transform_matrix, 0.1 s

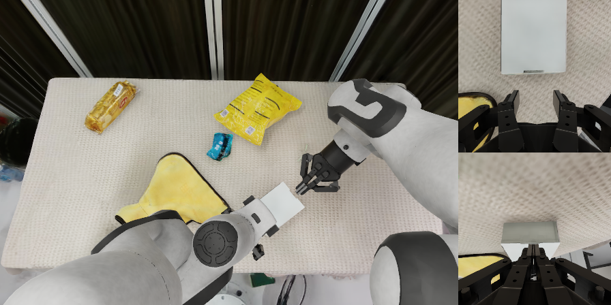R 472 -186 68, -49 53 -70, -75 -66 2, 1. L 351 -47 52, 19 -20 -96, -75 -66 -1, 45. Camera 252 -5 849, 37 2 -93, 8 -100 0
right matrix: 0.449 -0.749 -0.487 0.472 -0.531 -0.662 0.528 -0.186 -0.718 0.021 -0.696 0.068; gripper: 0.001
left matrix: 0.633 -0.751 0.186 0.351 -0.724 -0.660 -0.199 -0.047 0.273 -0.009 -0.962 0.052; gripper: 0.045

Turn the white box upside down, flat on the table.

right matrix: 0.464 -0.749 -0.472 0.474 -0.530 -0.662 0.530 -0.180 -0.710 0.004 -0.704 0.053; gripper: 0.000
left matrix: 0.639 -0.748 0.182 0.366 -0.719 -0.664 -0.205 -0.059 0.274 0.000 -0.962 0.037
